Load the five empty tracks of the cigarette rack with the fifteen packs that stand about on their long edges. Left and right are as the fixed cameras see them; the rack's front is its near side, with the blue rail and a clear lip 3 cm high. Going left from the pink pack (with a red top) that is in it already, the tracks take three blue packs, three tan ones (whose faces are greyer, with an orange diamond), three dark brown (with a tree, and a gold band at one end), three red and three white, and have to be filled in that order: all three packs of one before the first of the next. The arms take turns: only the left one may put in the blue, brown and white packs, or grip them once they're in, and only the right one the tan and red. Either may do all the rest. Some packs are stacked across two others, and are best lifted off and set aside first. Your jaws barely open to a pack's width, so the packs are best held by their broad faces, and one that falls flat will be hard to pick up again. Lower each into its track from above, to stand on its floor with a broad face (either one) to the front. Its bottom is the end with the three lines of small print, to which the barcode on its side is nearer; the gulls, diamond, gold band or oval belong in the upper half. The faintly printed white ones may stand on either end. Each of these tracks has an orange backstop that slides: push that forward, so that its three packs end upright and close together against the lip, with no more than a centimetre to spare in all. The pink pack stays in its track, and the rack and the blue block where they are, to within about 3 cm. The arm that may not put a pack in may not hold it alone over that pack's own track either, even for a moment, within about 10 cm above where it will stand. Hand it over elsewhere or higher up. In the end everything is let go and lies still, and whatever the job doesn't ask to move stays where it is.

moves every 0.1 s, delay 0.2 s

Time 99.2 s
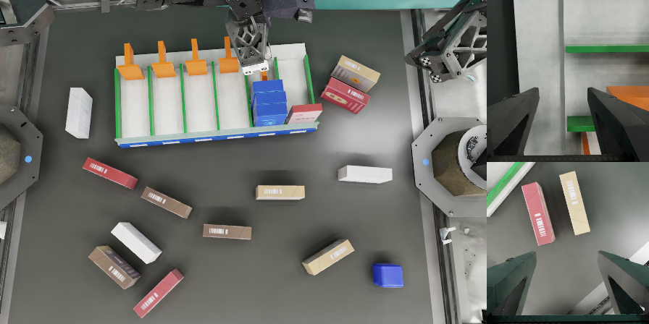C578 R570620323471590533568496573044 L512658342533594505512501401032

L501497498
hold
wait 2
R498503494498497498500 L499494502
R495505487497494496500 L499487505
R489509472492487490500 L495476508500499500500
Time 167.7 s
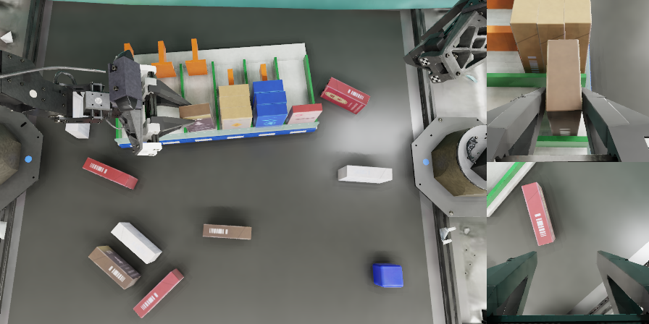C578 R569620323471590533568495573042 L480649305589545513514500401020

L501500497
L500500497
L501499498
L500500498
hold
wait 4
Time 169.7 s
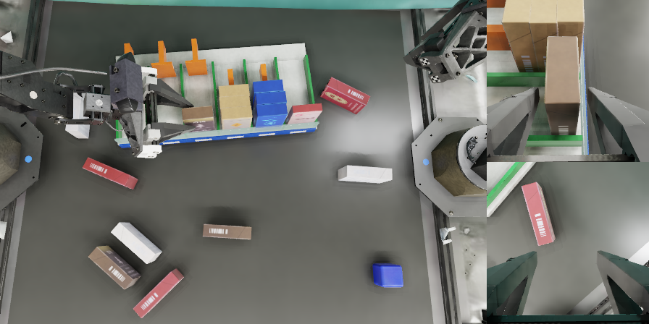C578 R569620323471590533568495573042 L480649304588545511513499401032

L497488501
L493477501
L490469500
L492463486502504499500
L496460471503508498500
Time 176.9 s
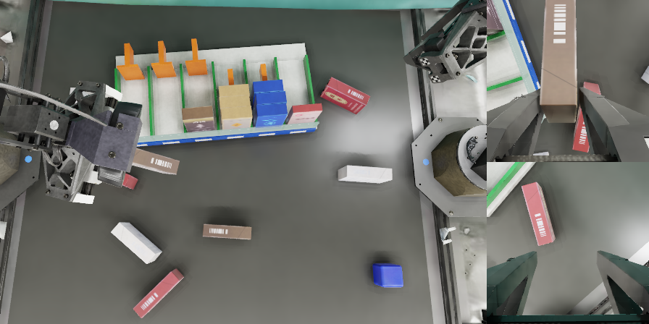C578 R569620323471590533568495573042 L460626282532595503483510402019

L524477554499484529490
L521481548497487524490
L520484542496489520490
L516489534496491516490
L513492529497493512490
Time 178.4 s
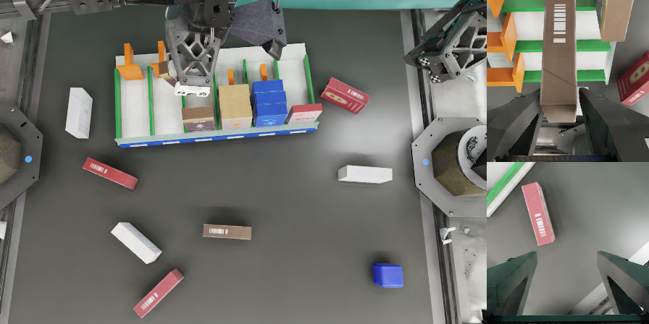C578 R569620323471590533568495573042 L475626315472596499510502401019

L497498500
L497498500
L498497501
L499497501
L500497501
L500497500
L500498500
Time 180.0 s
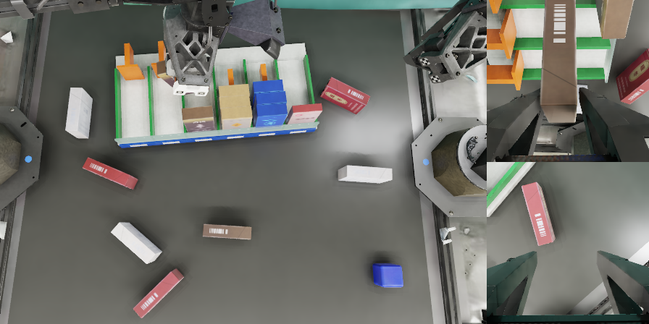C578 R569620323471590533568495573042 L474626315471596499511502401019

L505531500
L504529500
L502528499
L501524499
L500522499
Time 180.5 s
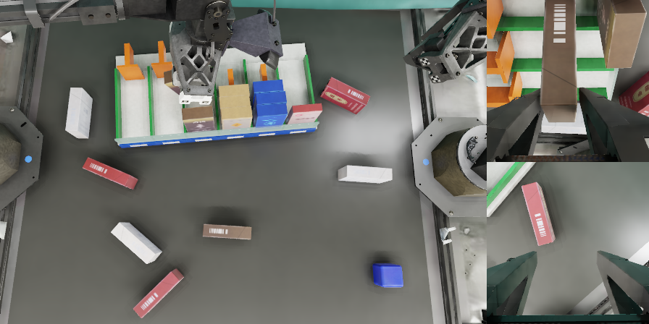C578 R569620323471590533568495573042 L475635316474596499511502401019

L498520498
L495519498
L494517498
L494515498
L496513499500500503490
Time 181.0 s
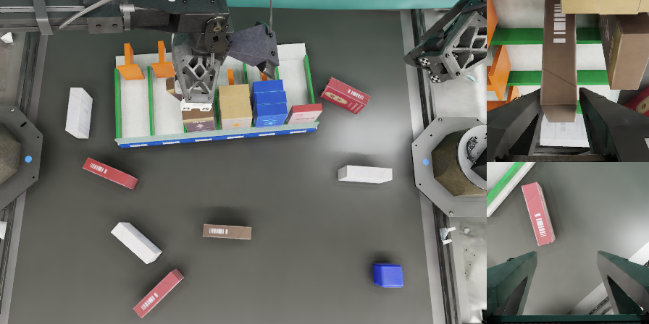C578 R569620323471590533568495573042 L475641315473596499511502401019

L499511500500500504490
L503511500499500511490
L508511500498500517490
L512510500498501522490
L515509500498501523490
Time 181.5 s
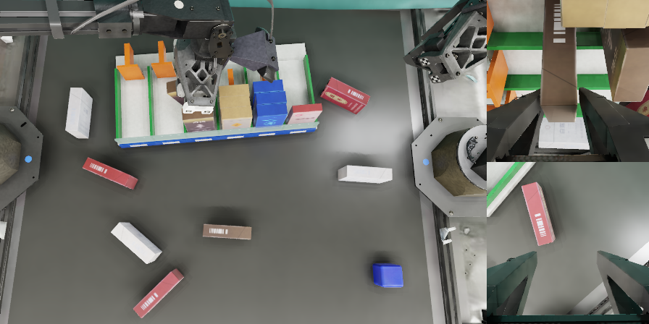C578 R569620323471590533568495573042 L475644315468595498511502401019

L510507499499501516490
L505504498500501507490
L503503497
L503503498
L503503497
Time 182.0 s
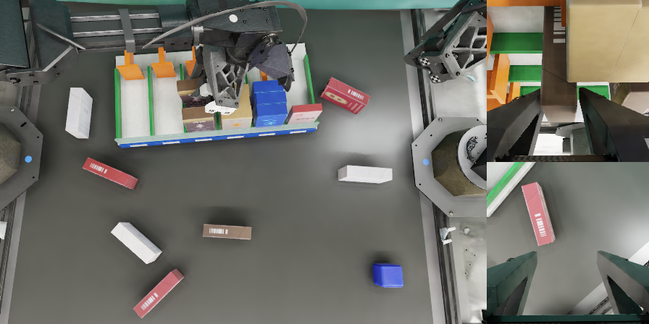C578 R569620323471590533568495573042 L478646316448585496511502401019

L502503497
L501502498
L501501499
hold
hold
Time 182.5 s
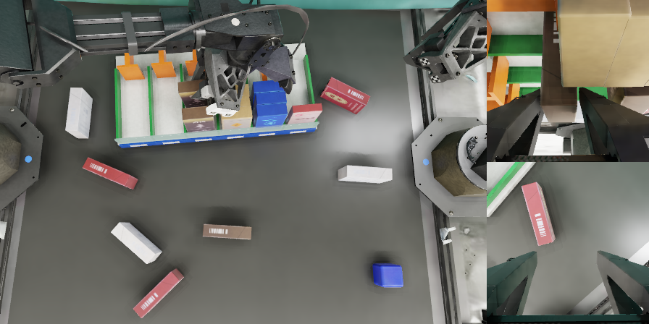C578 R569620323471590533568495573043 L479646316447585496510502401019

hold
hold
L500500500500500500514
L500500500500500500514
L500500500500500500510
hold
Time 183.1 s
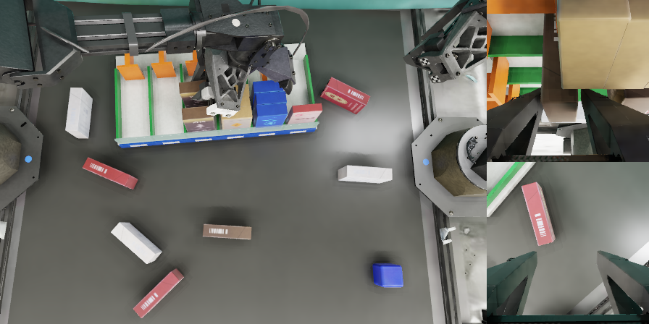C578 R569620323471590533568495573043 L479646316447585496510502401026

hold
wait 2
L501494500
L503488500
L504477499
L505469498
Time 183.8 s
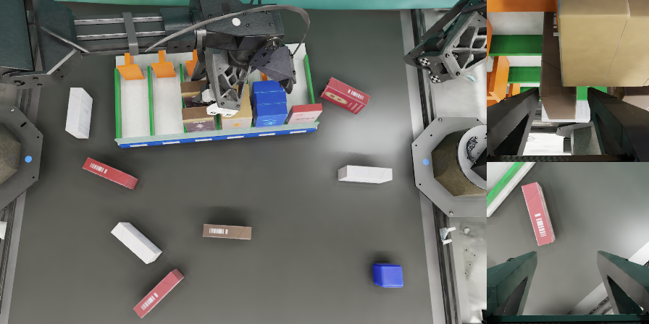C578 R569620323471590533568495573043 L479645316448585496510502401032

L511472482500502499500
L516478466501504498500
L521490443501507497500
L525498429501509495500
L526506422501509493510
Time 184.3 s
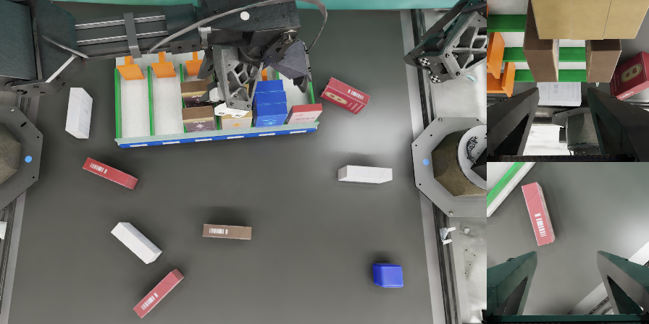C578 R569620323471590533568495573043 L484635310449586498509504400032

L525509423501508491510
L525514425500506489506
L525518427499505489500
L524523430498504488500
L522526433497503488500
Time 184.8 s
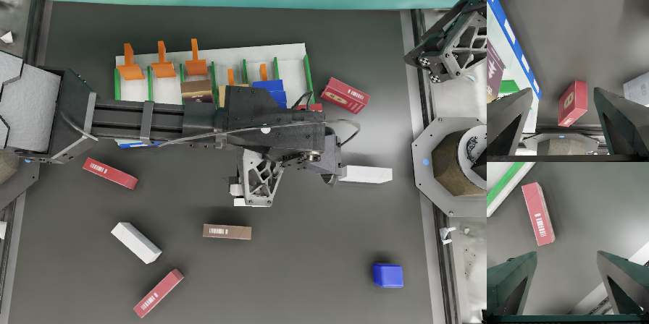C578 R569620323471590533568495573043 L496639277460591506498506400042

L517527447497502490500
L512527460497502492500
L507521479498501496500
L503515493
L500509499
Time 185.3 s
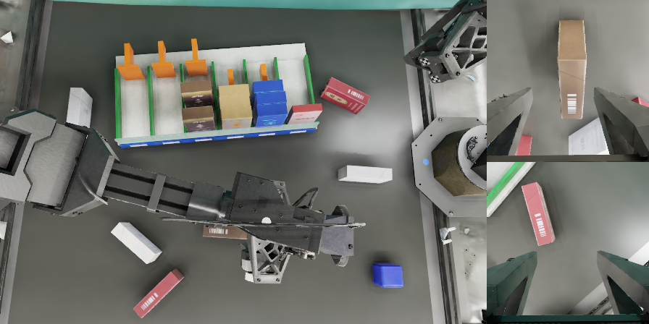C578 R569620323471590533568495573043 L504652252474596505494503400042

L499504501
L499502501
L498501501
L498501501
L499500501
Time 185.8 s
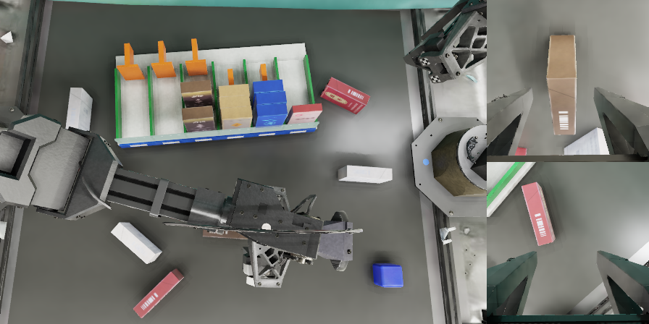C578 R569620323471590533568495573043 L504655251475597504494503400042

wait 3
L500499502
L500499502
L500499501
L501498501
L501498501
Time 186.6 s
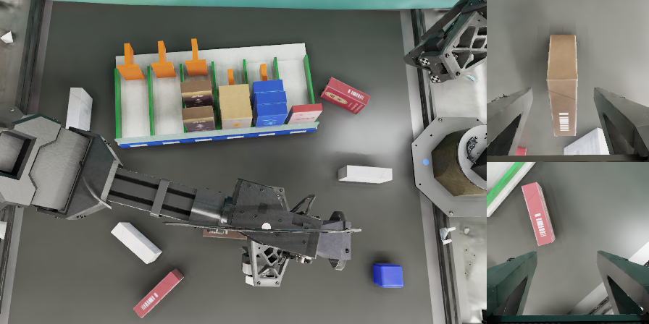C578 R569620323471590533568495573043 L504655251474596504494503400042

L500498500
L501498499
L501498500
L500498500
L501498499
L501498500
L500498500
L501498499
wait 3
L500505499
L499512499
L497522499
L496529500
L496527499
L496522499
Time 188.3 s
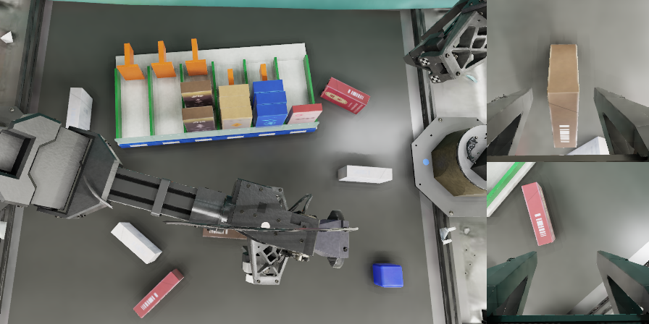C578 R569620323471590533568495573043 L504659251475597504494503400042

L496515499
L495511499
L495509499
L495509499
L495508499
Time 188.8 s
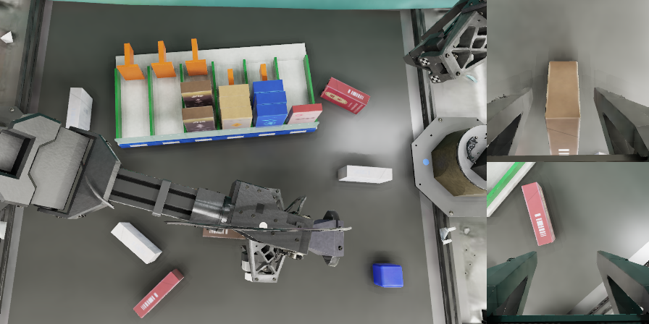C578 R569620323471590533568495573043 L504664251476597504495502400042

L495509499
L496507499
L498505499
L498505500
L499504500
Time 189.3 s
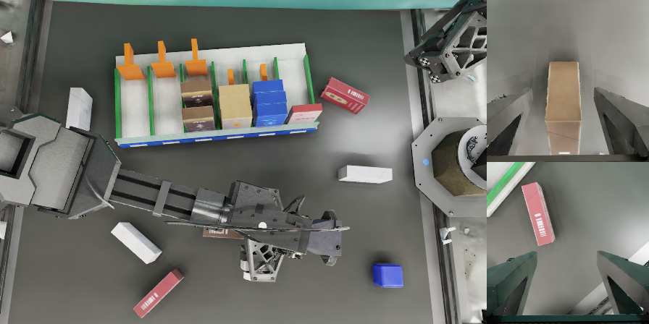C578 R569620323471590533568495573043 L504665251475597504495503400042

L499503500
hold
hold
hold
L500500500500500500468
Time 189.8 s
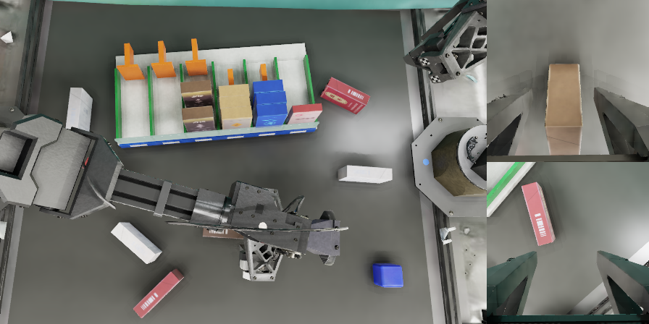C578 R569620323471590533568495573043 L503666252474597504495503400042

L500500500500500500468
L500500500500500500480
L500500500500500500490
L500500500500500500491
L500500500500500500491
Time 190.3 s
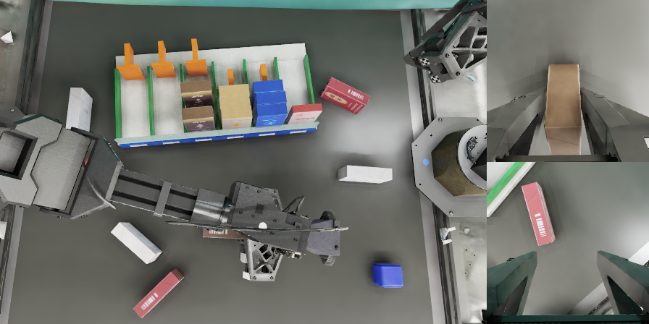C578 R569620323471590533568495573043 L503666252474597504495503400019

L500493500
L500486500
L500476501500499498490
L502468502500499496490
L502458509501498491490
L499454516503496488490
L496451527504495480490
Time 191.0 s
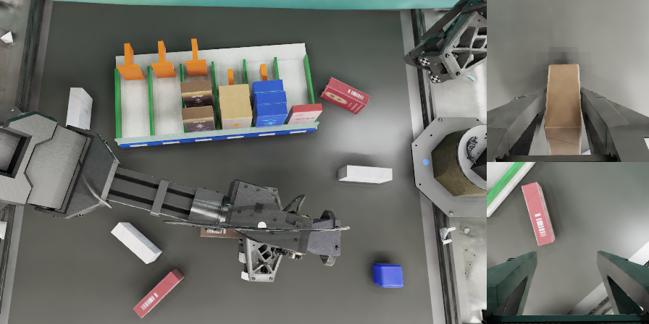C578 R569620323471590533568495573043 L502661252474596505494503400019

L494449535505494475490
L493446545505494468490
L491448550505495464490
L489451553504497461490
L488454555504498459490
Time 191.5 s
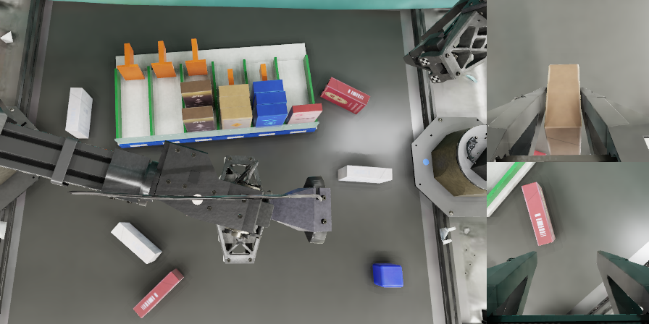C578 R569620323471590533568495573043 L499642264506599511502511401019

L488459554503499460490
L488464553502499460490
L487469552502500462490
L487472551502500464490
L487477549501501464490
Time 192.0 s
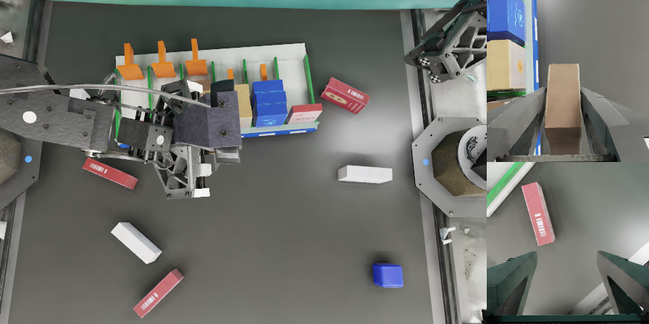C578 R569620323471590533568495573043 L493624286560578515510511401019

L487480548499503463490
L486486548500502470490
L484490546502502478490
L484497543503502482490
L485501542500502482490
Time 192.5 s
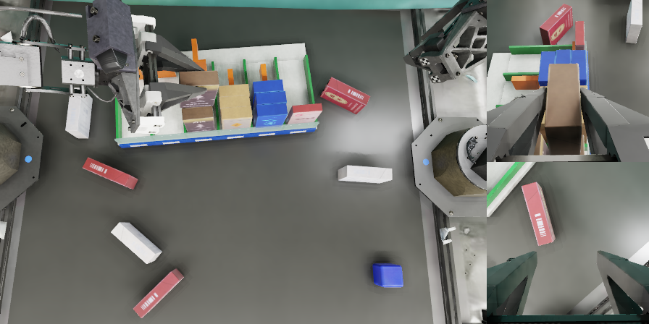C578 R569620323471590533568495573043 L487614308591538515515505401019

L488508539498502484490
L489514535496502486490
L493520523497502491490
L496526514497501495490
L499524506
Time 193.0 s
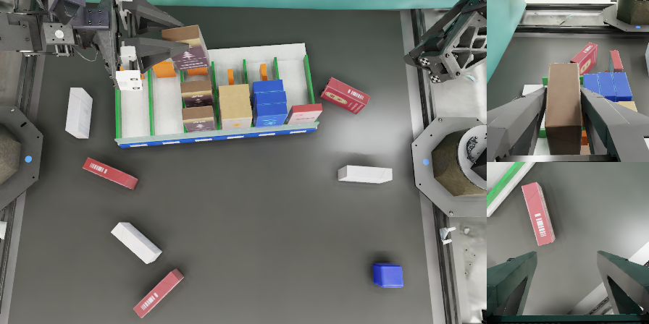C578 R569620323471590533568495573043 L481615324598513513513502401019

L500519503
L499512504
L499509504
L499506504
L499506504
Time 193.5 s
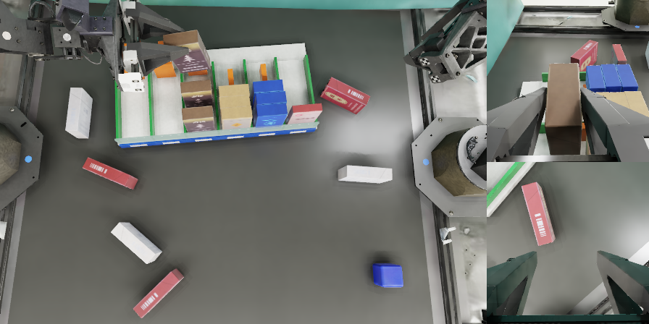C578 R569620323471590533568495573043 L481621325599510511511500401019

L499506504
L499506504
L500504503
L500502502
hold
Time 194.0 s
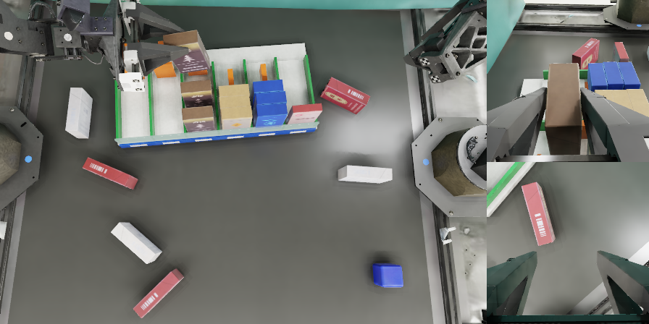C578 R569620323471590533568495573043 L481622326599511511512499401019

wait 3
L500515501
L500530502
L501534502
L502532501
L501525502
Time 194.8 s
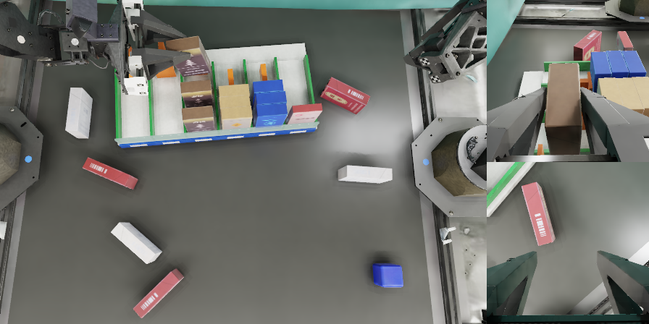C578 R569620323471590533568495573043 L481629327599511511512500401019

L500521503
L499516504
L499513505
L498510503
L497508501
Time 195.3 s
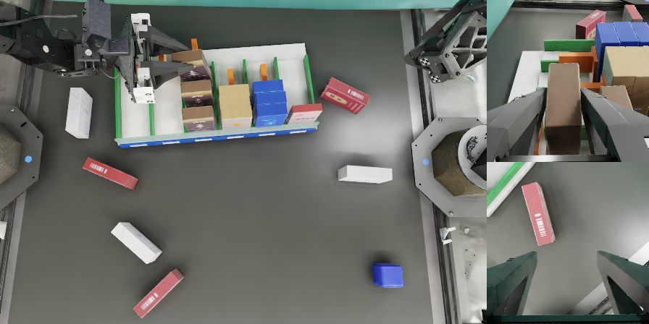C578 R569620323471590533568495573043 L481639328599511512512499401019

L497507500
L496507499
L497507499499500501490
L499507499
L501507499499500505490
